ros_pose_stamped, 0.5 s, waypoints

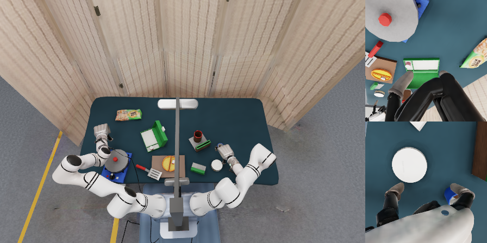R 319 -298 66, 3 6 -100, 94 34 5, 87, tips 13 77 141, 6 153 151, -8 78 94, -25 81 77, -43 76 77. L 432 413 221, 15 -43 -89, 94 35 0, 44, tips 22 91 124, 45 128 144, 34 76 79, 51 74 70, 61 80 51. Camera -149 -3 1396, 49 -3 -87, -5 -100 1
right_pose: {position: {x: 0.3191, y: -0.2977, z: 0.0658}, orientation: {x: -0.574, y: -0.818, z: -0.032, w: 0.003}}
right_gripper: {position: 0.0871}
right_thumb: {thumb_x: 0.0131, thumb_y: 0.0766, thumb_z: 0.1407}
right_index: {index_x: 0.0055, index_y: 0.1531, index_z: 0.1508}
right_middle: {middle_x: -0.0080, middle_y: 0.0775, middle_z: 0.0940}
right_ring: {ring_x: -0.0247, ring_y: 0.0814, ring_z: 0.0774}
right_little: {little_x: -0.0431, little_y: 0.0756, little_z: 0.0771}
left_pose: {position: {x: 0.4323, y: 0.4131, z: 0.2214}, orientation: {x: 0.556, y: 0.797, z: -0.137, w: 0.192}}
left_gripper: {position: 0.0443}
left_thumb: {thumb_x: 0.0217, thumb_y: 0.0907, thumb_z: 0.1241}
left_index: {index_x: 0.0446, index_y: 0.1279, index_z: 0.1438}
left_middle: {middle_x: 0.0343, middle_y: 0.0757, middle_z: 0.0788}
left_ring: {ring_x: 0.0509, ring_y: 0.0743, ring_z: 0.0698}
left_little: {little_x: 0.0608, little_y: 0.0805, little_z: 0.0512}

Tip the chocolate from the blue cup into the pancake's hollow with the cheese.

right_pose: {position: {x: 0.4015, y: -0.3413, z: 0.0705}, orientation: {x: -0.656, y: -0.700, z: -0.202, w: 0.198}}
right_gripper: {position: 0.0724}
right_thumb: {thumb_x: 0.0131, thumb_y: 0.0791, thumb_z: 0.1389}
right_index: {index_x: 0.0052, index_y: 0.1467, index_z: 0.1519}
left_pose: {position: {x: 0.4323, y: 0.4132, z: 0.2214}, orientation: {x: 0.555, y: 0.798, z: -0.136, w: 0.192}}
left_gripper: {position: 0.0501}
left_thumb: {thumb_x: 0.0215, thumb_y: 0.0911, thumb_z: 0.1235}
left_index: {index_x: 0.0446, index_y: 0.1271, index_z: 0.1436}
